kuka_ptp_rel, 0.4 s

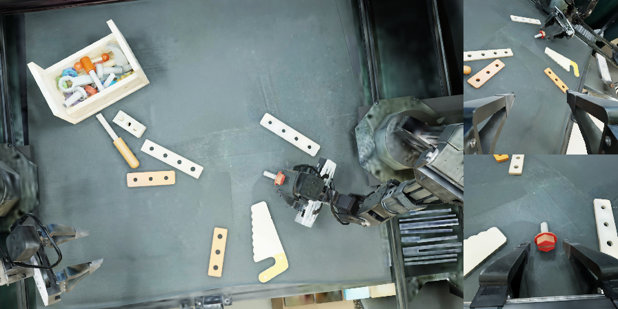R joints 48 10 64 -91 54 161, -56 -193 27, 41 71 -57, 87 -49 2, 44. L joints -68 -24 52 -112 -69 39, -143 209 196, 17 -86 -49, -81 -40 43, 61. Camera -76 -63 1097, 9 -2 -100, -12 -99 0

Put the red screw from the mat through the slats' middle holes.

R: PTP_REL {A1 -0.50, A2 -0.01, A3 0.14, A4 -0.90, A5 -0.14, A6 0.41}
R: GRIP(27.2)
